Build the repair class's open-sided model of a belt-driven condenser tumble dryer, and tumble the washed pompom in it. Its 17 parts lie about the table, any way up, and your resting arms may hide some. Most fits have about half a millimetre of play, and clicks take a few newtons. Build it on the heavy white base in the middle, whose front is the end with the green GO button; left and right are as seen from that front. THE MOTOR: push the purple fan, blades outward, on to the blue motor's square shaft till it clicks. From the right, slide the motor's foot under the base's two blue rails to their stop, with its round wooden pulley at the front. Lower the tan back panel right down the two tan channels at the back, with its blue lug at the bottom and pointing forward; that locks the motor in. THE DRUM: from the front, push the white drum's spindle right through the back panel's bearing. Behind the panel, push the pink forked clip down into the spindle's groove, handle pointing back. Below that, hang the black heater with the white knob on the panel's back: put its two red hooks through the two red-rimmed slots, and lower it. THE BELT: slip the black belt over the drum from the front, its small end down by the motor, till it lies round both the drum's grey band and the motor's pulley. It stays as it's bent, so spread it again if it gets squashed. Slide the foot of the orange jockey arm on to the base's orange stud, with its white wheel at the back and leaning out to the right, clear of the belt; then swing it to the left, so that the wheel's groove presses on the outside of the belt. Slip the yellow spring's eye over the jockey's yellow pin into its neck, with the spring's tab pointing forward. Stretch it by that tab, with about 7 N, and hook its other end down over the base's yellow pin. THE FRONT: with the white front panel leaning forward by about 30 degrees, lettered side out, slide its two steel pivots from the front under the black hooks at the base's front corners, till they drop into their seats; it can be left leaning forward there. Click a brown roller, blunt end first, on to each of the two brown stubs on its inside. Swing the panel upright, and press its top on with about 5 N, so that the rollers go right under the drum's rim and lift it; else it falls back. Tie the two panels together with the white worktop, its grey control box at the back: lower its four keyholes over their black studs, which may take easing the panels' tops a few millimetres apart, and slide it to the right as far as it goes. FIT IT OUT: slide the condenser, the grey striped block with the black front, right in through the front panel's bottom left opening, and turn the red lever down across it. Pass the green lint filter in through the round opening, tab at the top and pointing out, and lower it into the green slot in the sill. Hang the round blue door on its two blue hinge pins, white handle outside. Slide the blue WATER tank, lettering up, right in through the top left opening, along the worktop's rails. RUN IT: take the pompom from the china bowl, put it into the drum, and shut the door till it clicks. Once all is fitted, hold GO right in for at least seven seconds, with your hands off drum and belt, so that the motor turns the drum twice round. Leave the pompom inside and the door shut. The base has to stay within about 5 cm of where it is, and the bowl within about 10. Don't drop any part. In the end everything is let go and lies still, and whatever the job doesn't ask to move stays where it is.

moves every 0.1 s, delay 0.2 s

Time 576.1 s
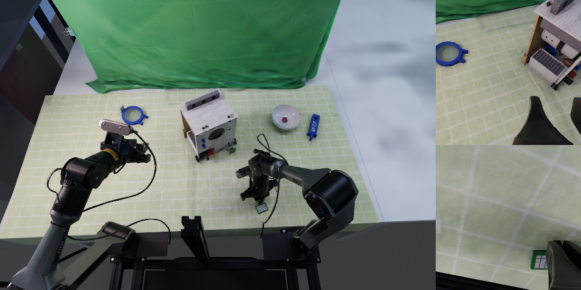C561 R537736317509597476592501539006 L441668340526568569595497468032

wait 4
R501496500
R501493500
R501484500
R500476500
R497467504503500503496
R494461507506500505496
R486461510510499510496
R480464513513498514495
R473470515515496517495
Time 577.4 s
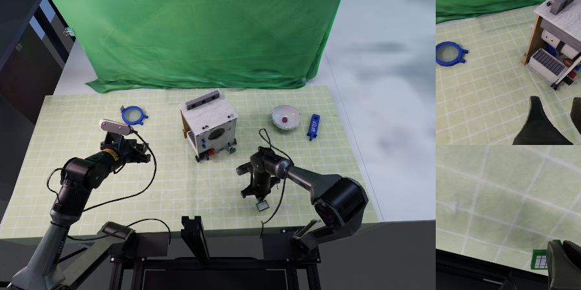C561 R536725318505598480592503540006 L441668340526568569595497468032

R468475516516495519495
R463479518517493521495
R461480519517493521495
R460481517517493521495
R461483516516493520495
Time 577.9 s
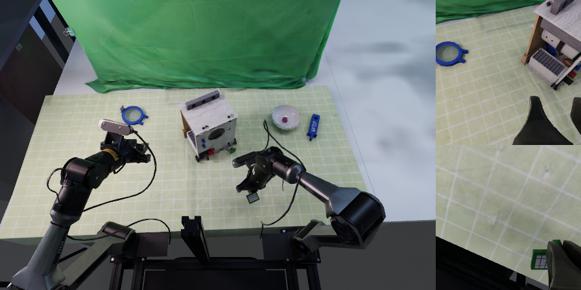C561 R524717323482598498587517546006 L441668340526568569595497468032

R462483516517494520495
R462481517518495520495
R464479518519496519495
R465478519519497519495
R468476520520498518495
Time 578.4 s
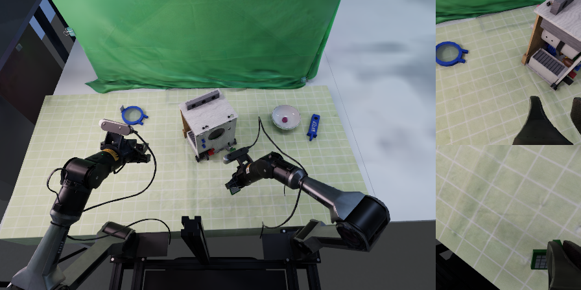C561 R509713329457589516578528556006 L441668340526568569595497468032

R471475521521499518495
R476475523522502516495
R480474525522504514495
R486478523520505511495
R491482519518504509495
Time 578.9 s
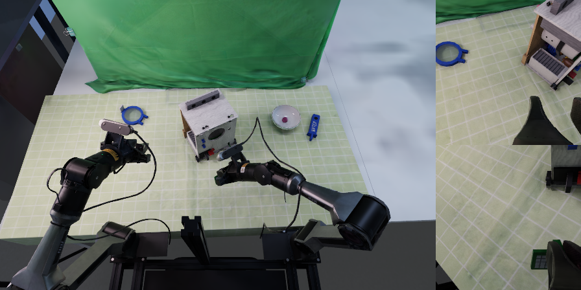C561 R498707336440571536572529563006 L441668340526568569595497468032

R497482521519506508495
R501480525521508508495
R506479528524511507495
R510480527524512506495
R516484525525513502495
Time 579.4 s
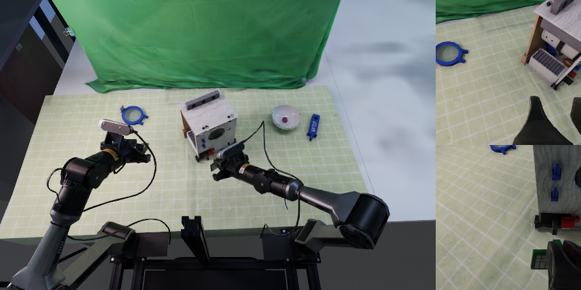C561 R497701345438552559576520562006 L441668340526568569595497468032

R521488525524515501495
R516493529522513499495
R510495530519511499495
R503495523513507500495
R496494519508503500495
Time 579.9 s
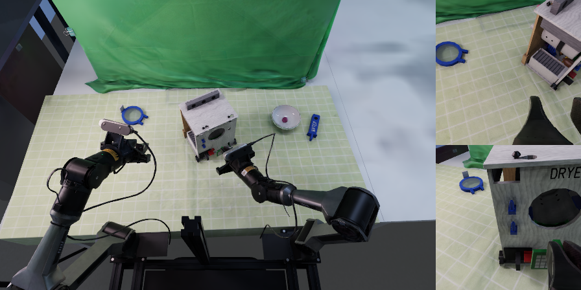C561 R503700356451532581586504550006 L441668340526568569595497468032

R493492518505501501495
R491490518504500502495
R493489513503500502495
R493489512503500502495
R493490511503500502495
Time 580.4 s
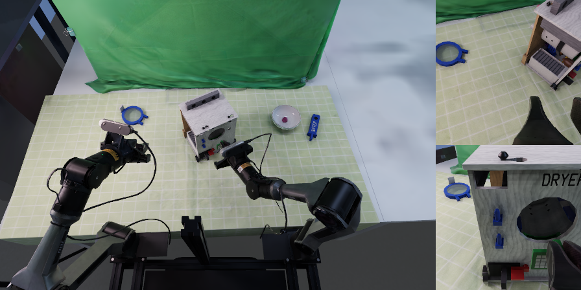C561 R502701361454529584588500548006 L441668340526568569595497468032

R493491512
R493491511
R493491511
R493492510
R495492508
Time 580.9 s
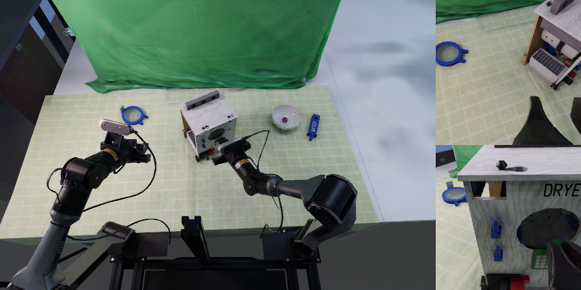C561 R501700365454528585588500548006 L441668340526568569595497468032

R496492505
R497492504
R497493504
R497492504
R497492504
R497493503
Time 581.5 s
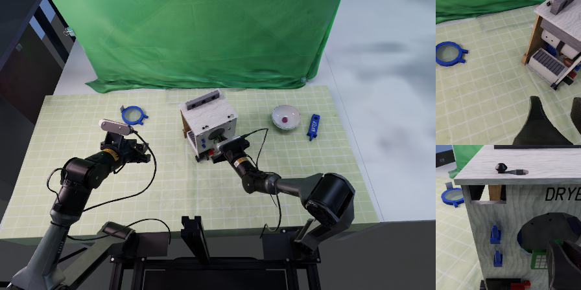C561 R500700366454527585588500548006 L441668340526568569595497468032

R498496501
hold
hold
hold
R498500504
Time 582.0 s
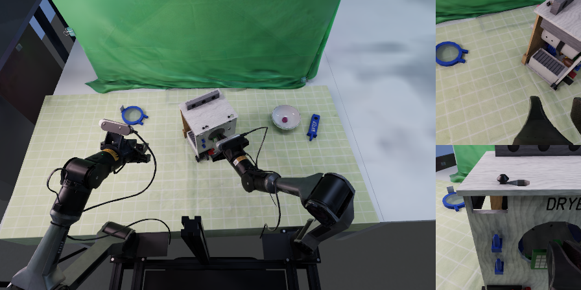C561 R499699367454526585588500548006 L441668340526568569595497468032

R497500507
R495500510500500499495
R495501510
R496502509
R497504508
R498505505
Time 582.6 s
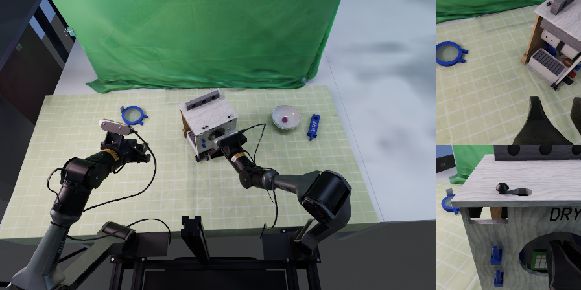C561 R497698370454526585588501548006 L441668340526568569595497468032

R499505502
R500505500
R500504500
R501503500
R502502499
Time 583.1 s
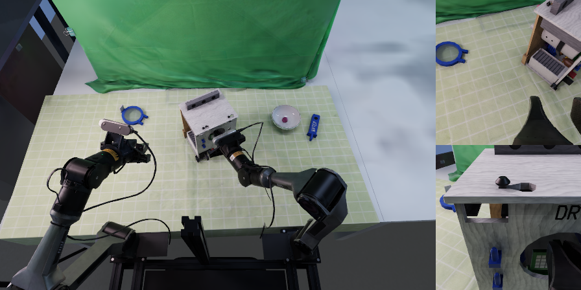C561 R497700371453527584588500548006 L441668340526568569595497468032

R502502497
R502503497
R502503496
R502503495
R503503495
R503502495
R503502496
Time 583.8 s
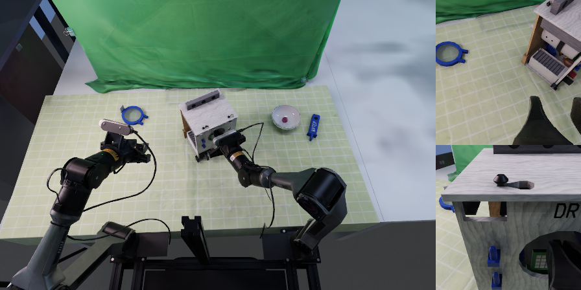C561 R497701371454527585588500548006 L441668340526568569595497468032

R502502496
R502503496
R502504496
R502505498
R501507499
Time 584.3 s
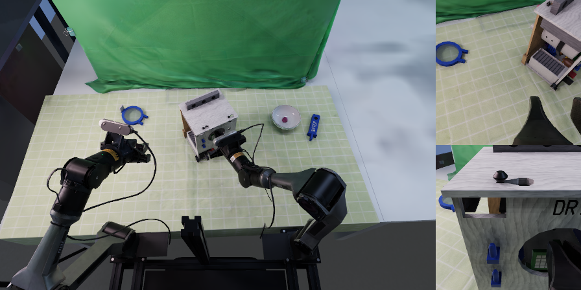C561 R497701371454526585588500548006 L441668340526568569595497468032

R501508500
R500507500
R501505500
R501504499
R501503499
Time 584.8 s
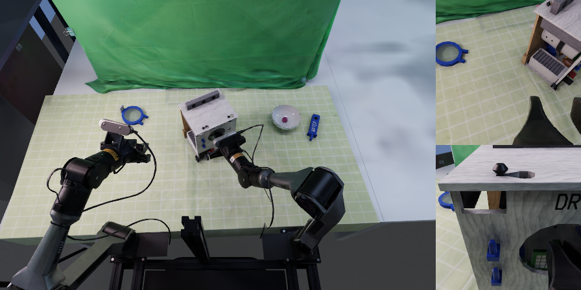C561 R497702371454526585588500548006 L441668340526568569595497468032

R501503499
R501503499
R501503499
R501503499
hold
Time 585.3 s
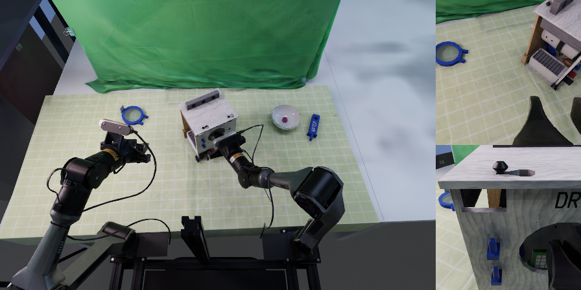C561 R497703371454526585588500548006 L441668340526568569595497468032

hold
hold
hold
R500502499
R500505499499499500495
R500508499
